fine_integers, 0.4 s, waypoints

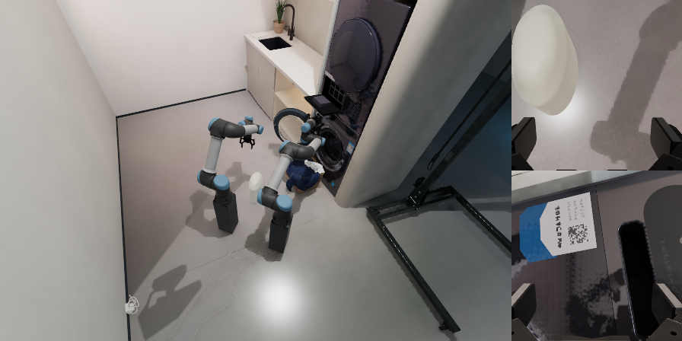R 1012 -268 725, 95 -26 -14, 7 -24 97, 85. L 580 300 499, -40 -7 -91, -17 99 0, 85. Camera -968 -424 2073, 62 25 -74, 38 -93 0
101231,-26811,72517,15789,9523,11040,8470,57968,29960,49880,2341,-27124,434,8491

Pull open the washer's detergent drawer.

102620,-28434,71617,15830,9570,10982,8489,57962,29961,49880,2344,-27134,441,8500
